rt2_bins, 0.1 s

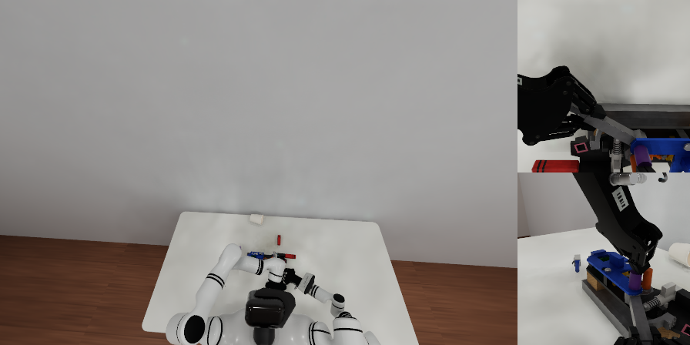R 311 -91 70, 53 75 -41, 82 -57 1, 14. L 357 -34 120, 51 -3 -86, 7 100 0, 2. Camera -51 22 1338, 66 3 -75, 4 -100 0

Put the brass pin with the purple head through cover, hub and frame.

0 127 129 128 127 129 122 255 129 127 129 128 127 128 245
